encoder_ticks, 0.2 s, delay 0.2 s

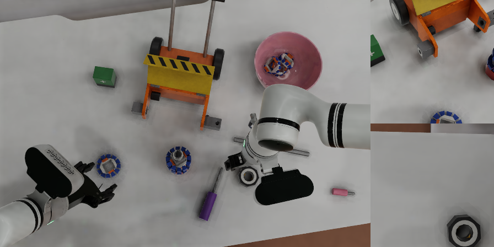R joints 62 89 -159 -81 73 62 -113, 289 -145 50, 0 0 -100, -8 100 0, 58. L joints -34 -65 167 105 -24 -17 -43, 296 163 85, 33 -43 -84, -79 -62 0, 58. Camera 152 9 975, 25 -4 -97, -15 -99 0
2755,3066,240,1122,2878,2751,759,58,1662,1305,3943,3238,1777,1857,1557,58

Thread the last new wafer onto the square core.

2755,3066,240,1122,2878,2751,759,59,1659,1295,3971,3167,1730,1913,1616,59
